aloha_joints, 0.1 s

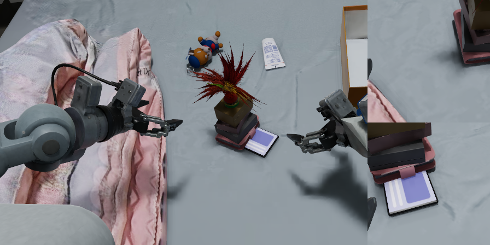R joints -107 -15 60 108 85 -10 -19, 544 -216 126, 60 61 -52, 72 -70 1, 91. L joints 105 39 -76 -121 -125 20 -23, 539 73 190, 65 -41 -63, -55 -83 -2, 101. Camera -18 -202 850, 60 26 -76, 13 -96 -23
[1.841, 0.686, -1.323, -2.104, -2.189, 0.346, -0.399, 1.00, -1.872, -0.256, 1.049, 1.889, 1.486, -0.182, -0.334, 0.90]

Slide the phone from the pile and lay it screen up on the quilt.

[2.038, 0.765, -1.298, -2.196, -2.066, 0.013, -0.559, 1.00, -2.011, -0.422, 1.056, 1.765, 1.489, -0.060, -0.435, 0.89]
